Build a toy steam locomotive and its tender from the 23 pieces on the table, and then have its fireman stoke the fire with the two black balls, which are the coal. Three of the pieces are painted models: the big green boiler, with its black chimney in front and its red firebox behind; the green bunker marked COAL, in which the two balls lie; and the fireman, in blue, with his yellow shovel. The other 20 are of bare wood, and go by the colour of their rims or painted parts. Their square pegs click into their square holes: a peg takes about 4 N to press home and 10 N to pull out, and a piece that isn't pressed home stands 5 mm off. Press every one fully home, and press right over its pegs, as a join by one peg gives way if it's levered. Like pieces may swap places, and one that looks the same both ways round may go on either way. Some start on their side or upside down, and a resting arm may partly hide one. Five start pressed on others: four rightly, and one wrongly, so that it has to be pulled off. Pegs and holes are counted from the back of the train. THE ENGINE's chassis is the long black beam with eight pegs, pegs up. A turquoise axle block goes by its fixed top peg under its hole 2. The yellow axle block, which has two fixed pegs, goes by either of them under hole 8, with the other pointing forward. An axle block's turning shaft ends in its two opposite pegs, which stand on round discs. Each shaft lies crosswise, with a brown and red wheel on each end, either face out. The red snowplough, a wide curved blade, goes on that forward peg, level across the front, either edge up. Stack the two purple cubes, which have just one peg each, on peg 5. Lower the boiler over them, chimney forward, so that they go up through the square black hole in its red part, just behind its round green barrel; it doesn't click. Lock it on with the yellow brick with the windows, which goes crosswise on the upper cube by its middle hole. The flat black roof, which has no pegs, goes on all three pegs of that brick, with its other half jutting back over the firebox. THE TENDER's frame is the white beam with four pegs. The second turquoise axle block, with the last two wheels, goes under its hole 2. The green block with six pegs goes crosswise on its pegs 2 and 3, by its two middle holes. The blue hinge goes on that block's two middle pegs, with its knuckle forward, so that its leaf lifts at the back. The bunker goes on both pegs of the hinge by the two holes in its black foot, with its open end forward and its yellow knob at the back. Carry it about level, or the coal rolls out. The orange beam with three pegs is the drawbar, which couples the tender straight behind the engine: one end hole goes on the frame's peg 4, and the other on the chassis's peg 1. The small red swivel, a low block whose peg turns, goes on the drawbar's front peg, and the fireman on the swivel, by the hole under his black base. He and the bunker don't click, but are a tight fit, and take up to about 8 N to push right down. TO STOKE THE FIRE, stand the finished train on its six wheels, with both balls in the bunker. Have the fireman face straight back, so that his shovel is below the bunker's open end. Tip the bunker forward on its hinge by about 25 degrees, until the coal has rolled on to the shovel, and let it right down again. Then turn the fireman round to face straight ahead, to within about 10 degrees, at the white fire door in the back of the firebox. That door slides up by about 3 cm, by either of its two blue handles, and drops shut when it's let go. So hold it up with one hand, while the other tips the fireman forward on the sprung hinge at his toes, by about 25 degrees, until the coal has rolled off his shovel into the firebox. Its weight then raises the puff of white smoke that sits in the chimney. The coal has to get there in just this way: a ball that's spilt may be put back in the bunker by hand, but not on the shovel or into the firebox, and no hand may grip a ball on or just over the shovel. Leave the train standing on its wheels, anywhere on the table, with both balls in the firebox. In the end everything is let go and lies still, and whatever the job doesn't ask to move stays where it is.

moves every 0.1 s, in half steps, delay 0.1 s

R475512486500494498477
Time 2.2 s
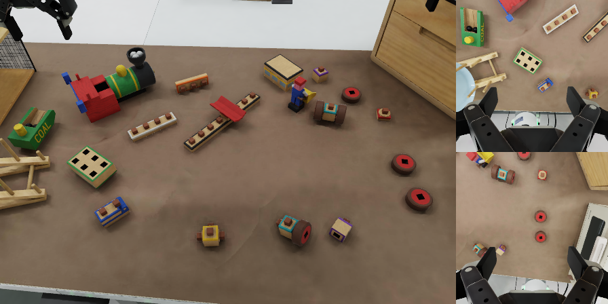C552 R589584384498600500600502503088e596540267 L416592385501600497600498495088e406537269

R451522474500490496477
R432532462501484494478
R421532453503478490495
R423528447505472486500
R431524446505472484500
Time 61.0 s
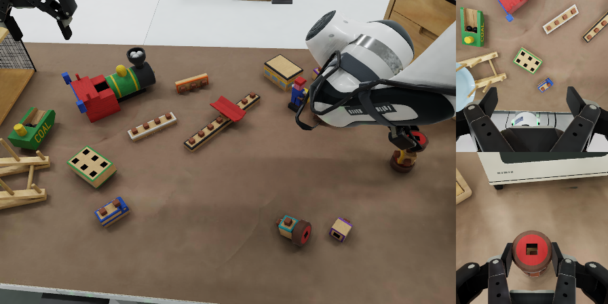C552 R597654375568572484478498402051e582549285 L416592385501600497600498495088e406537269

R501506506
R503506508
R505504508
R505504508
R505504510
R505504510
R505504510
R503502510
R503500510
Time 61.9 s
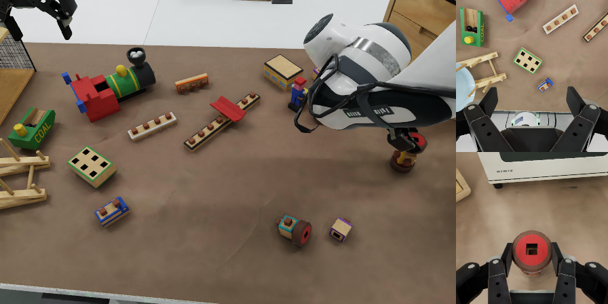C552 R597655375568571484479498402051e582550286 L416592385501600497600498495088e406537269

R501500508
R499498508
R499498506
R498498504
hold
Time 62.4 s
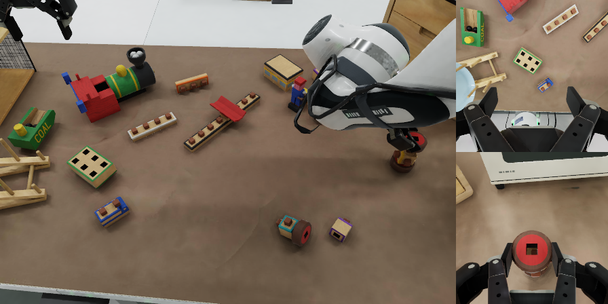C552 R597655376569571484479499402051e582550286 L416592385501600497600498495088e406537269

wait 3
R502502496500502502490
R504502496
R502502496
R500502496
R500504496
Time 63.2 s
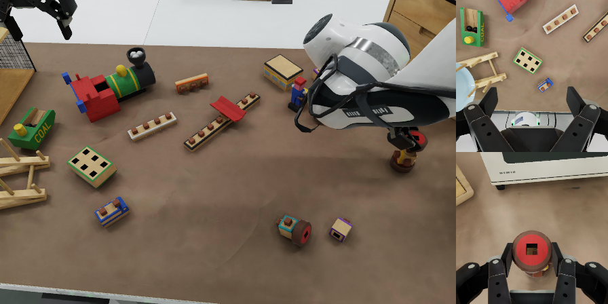C552 R598655376569571484478499402051e582550287 L416592385501600497600498495088e406537269

R498504496
R498504496
R498504496
R498504496
R498504496
R498504496
R498504496
R498504496
R498504496
R500502496
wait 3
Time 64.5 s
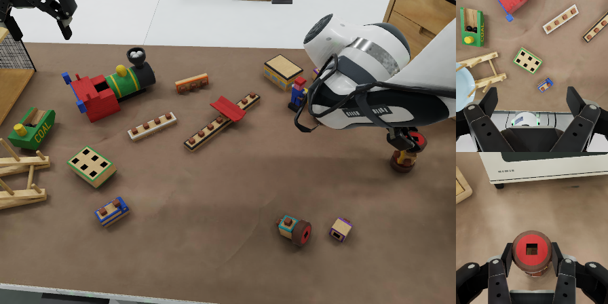C552 R597655376568571484478499402051e582550287 L416592385501600497600498495088e406537269

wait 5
R500498498500500502490
R498498498
hold
R498500498502500502490
R498502500
R500504500
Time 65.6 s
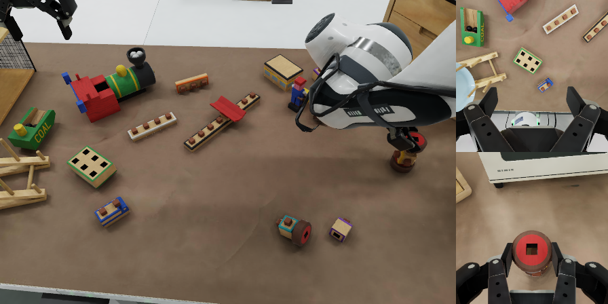C552 R597655375568572484478499402051e582550286 L416592385501600497600498495088e406537269

R500506500
R500506500
R500506500
hold
hold
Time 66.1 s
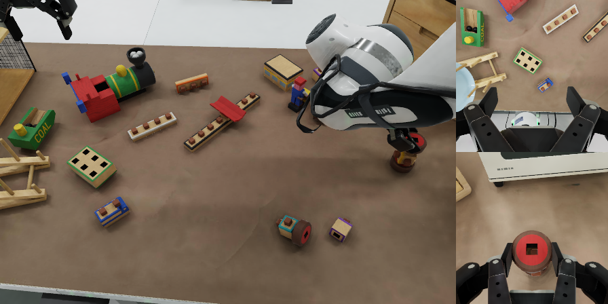C552 R598656375567572484478499402051e582550286 L416592385501600497600498495088e406537269

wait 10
R500498500
R500494500
R500490500
R500486500
R500486500
R500486500
R500486500
R500486500
R500486500
R500486498
R500488498
R502492498
R502496496
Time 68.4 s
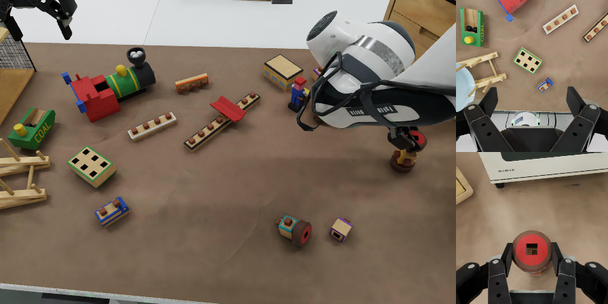C552 R597654376567573485478501403051e582549285 L416592385501600497600498495088e406537269

R502500496
hold
hold
hold
hold
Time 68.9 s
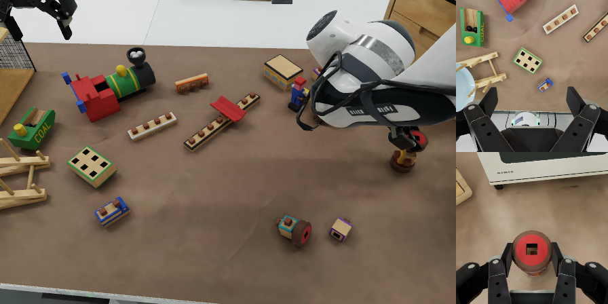C552 R597654375567572484478500403051e582549285 L416592385501600497600498495088e406537269

hold
R500504500
R498506498500498498490
R496508496
R495510494500496498490
R496508496
R498506498
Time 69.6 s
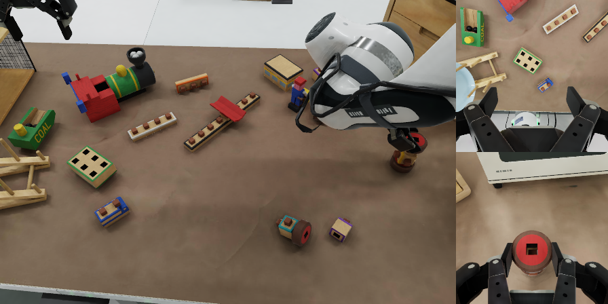C552 R597654374568572484478499402051e582549285 L416592385501600497600498495088e406537269

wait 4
R500502504
R500500504
R501500506
R503500506
R502500504
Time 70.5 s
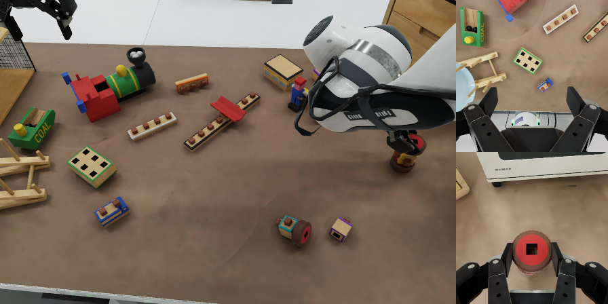C552 R596655374568572485479498402051e582549285 L416592385501600497600498495088e406537269

hold
hold
hold
hold
hold
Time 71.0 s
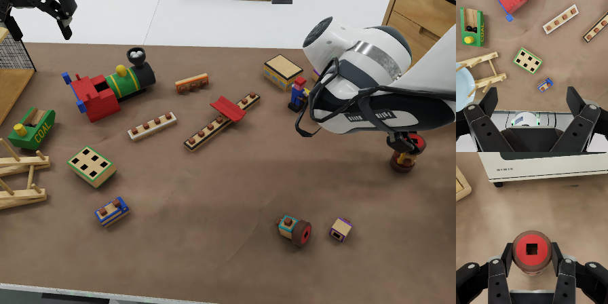C552 R597655374568572485480499402051e582549285 L416592385501600497600498495088e406537269

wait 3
R500500498
R500502498
hold
R500502500
R500502500
hold
R500504500
hold
R500504500
R500504500
R500506500
R500506500
R500508500
R500506502
R500506502
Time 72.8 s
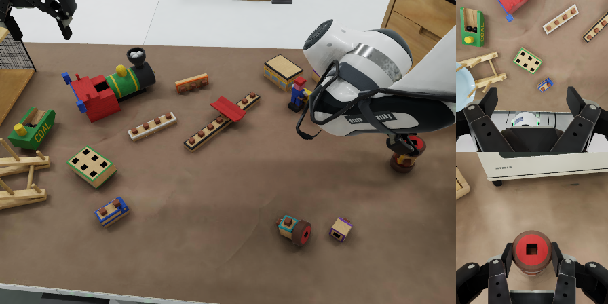C552 R597656374568572486480500402051e582549285 L416592385501600497600498495088e406537269

R500504502
R500504502
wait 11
R496514502500500502490
R494528501501500506490
R494528501
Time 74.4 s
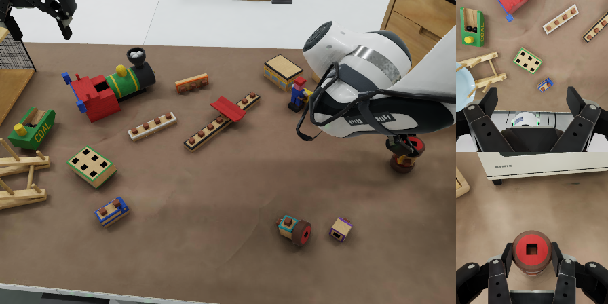C552 R597657374568572486480500402051e582549285 L416592385501600497600498495088e406537269

R492538499501500508490
R488544499501500510490
R488546499501500510490
R488544497501500510490
R488544497501500510490
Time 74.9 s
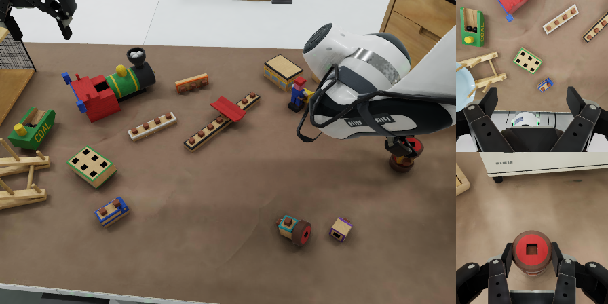C552 R597658374568572486480500402051e582549285 L416592385501600497600498495088e406537269

R490544497501500510490
R490544497501502510490
R494530497499502506490
R499516494498502502490
R499516494
R499516494
R499516494
R499516494
R499516494
R499516494
R499516494
R499516494
R499516494
R499516494
R499516494
R499516494
R499516494
R497490494496496502490
R497464494492492505490
R495462494485480509490
R493462495477468514490
R493466493473460517490
R491474491473456517490
R491480487474454519490
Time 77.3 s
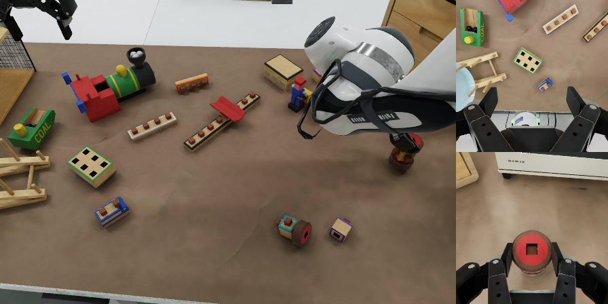C552 R596656376566574489494490401051e583548284 L416592385501600497600498495088e406537269

R493482485473452517490
R492482483473450517490
R492480483473450515490
R493480485473448515490
R493480485475448512490
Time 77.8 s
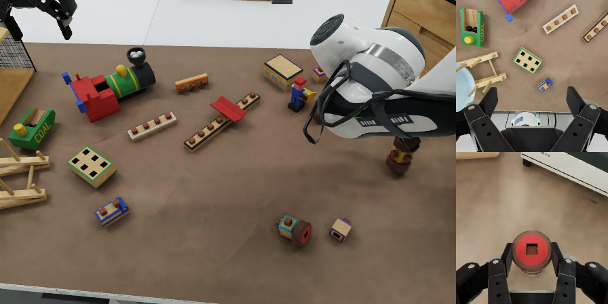C552 R594656376562578494523475406051e585546280 L416592385501600497600498495088e406537269

R493480487477448512490
R493480487477446510490
R493480485477446510490
R493480485479446510490
R493480485479446508490
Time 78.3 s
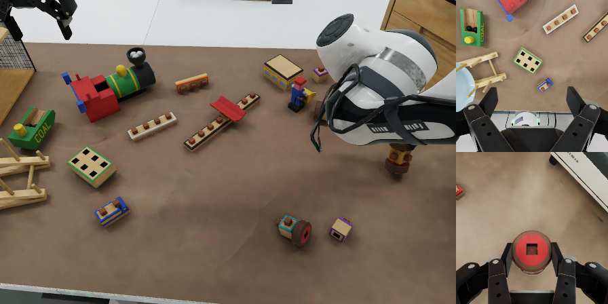C552 R591656376557582500552464422051e587544276 L416592385501600497600498495088e406537269

R493480485481446508490
R493480485480446506490
R491480487480444506490
R491480487482444504490
R491480487482444504490
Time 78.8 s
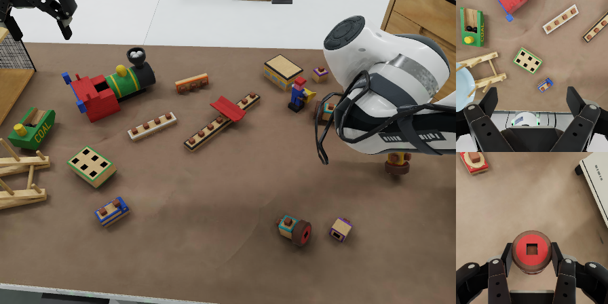C552 R588655376552585507574459447051e589542271 L416592385501600497600498495088e406537269

R491480485482444502490
R491480485484444501490
R491480487484444501490
R489480487484444499490
R491480487486444499490
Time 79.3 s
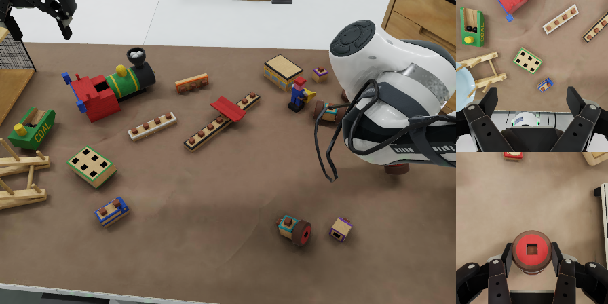C552 R585655376547587513587457478051e590540267 L416592385501600497600498495088e406537269

R489480487486444497490
R489482487488444497490
R489482487488444497490
R489482487490444497490
R491480487489442495490
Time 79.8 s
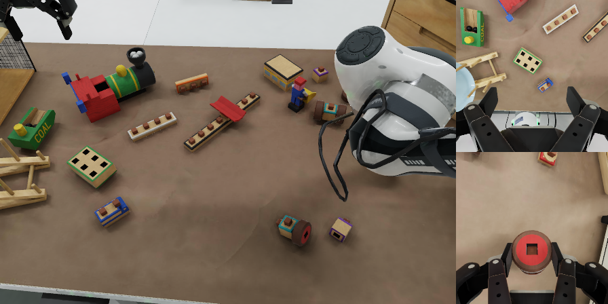C552 R582656376542589520589456512051e592539264 L416592385501600497600498495088e406537269

R491480487489442493490
R491480487489444493490
R491482487491444493490
R491482489491444493490
R491482489493444491490
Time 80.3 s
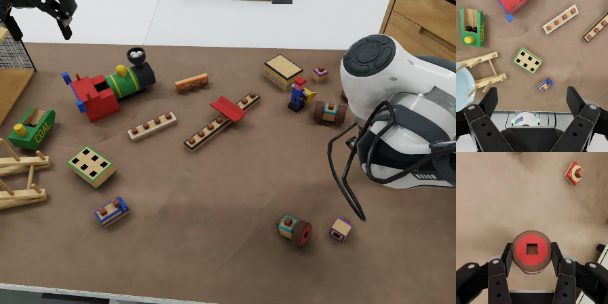C552 R578656375536589526578456544051e593538261 L416592385501600497600498495088e406537269

R491482489493444491490
R497482490497458492490
R503480492500474496490
R509480491500486498490
R511480493502492498490
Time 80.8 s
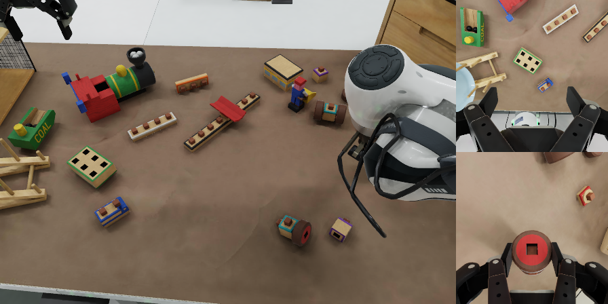C552 R575656374532589531563455563051e594538258 L416592385501600497600498495088e406537269

R512480495502494498490
R510482495
R510482495
R506488495
R504494496
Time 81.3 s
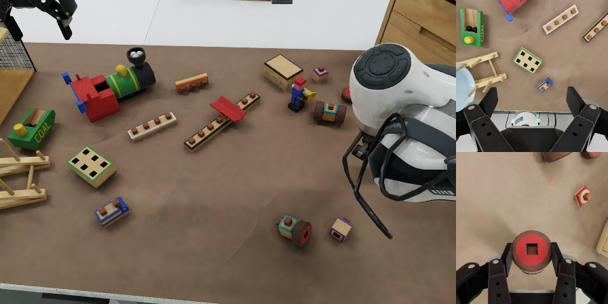C552 R576654374532589532561454565051e594538257 L416592385501600497600498495088e406537269

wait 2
R498504502
R498502504
R498502504
R498502504
R498502504
R498502504
R498502504
R498502504
R492502505498486496490
R486502503495470494490
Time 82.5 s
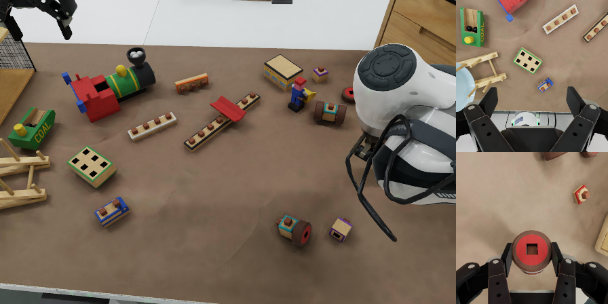C552 R576653373532589533560454565051e595537255 L416592385501600497600498495088e406537269

R482504504495458490490
R482504498493452491490
R484506495493450489490
R485506493495448486490
R487504493495448486490
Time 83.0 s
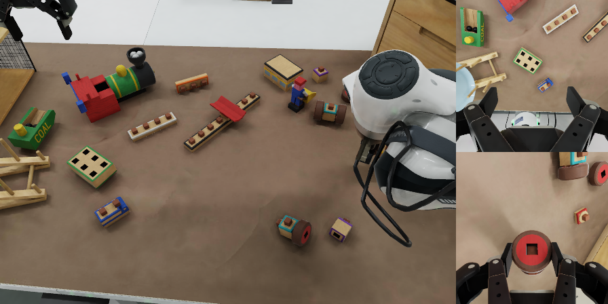C552 R572654375528588538539453580051e595537255 L416592385501600497600498495088e406537269

R489504491497448486490
R489502489497448486490
R491500489499448484490
R491498489499450484490
R491496489499450484490
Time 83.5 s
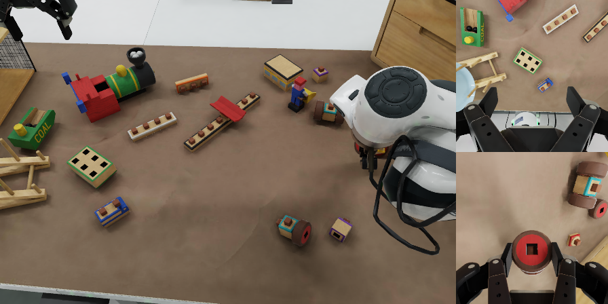C552 R569655375522587545506453588051e595537255 L416592385501600497600498495088e406537269

R491496489499450484490
R491496489500450482490
R491496489502450482490
R491496489502450482490
R493496489502452482490
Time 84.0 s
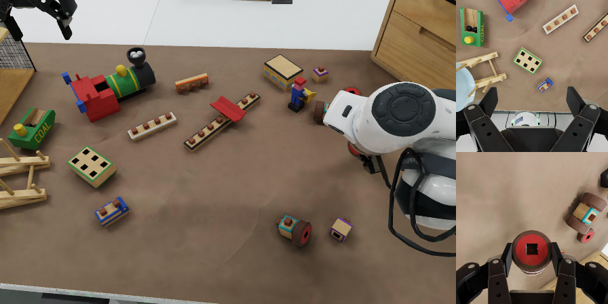C552 R566656374517585551472455585051e596537255 L416592385501600497600498495088e406537269

R493496491502452480490
R493496493504452480490
R493498493504452480490
R493500493504452480490
R493502495504454478490
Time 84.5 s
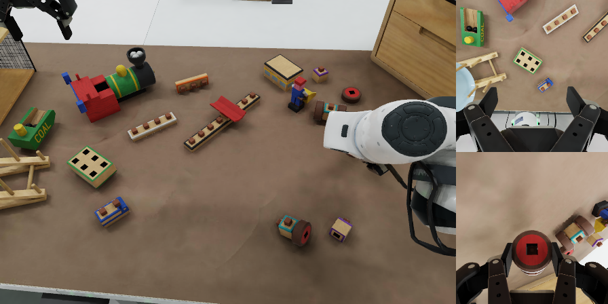C552 R563656374511582557441459570051e596537255 L416592385501600497600498495088e406537269

R494504497506454477490
R494504497506454477490
R492506501506454477490
R492504505506456475490
R491502509508456475490
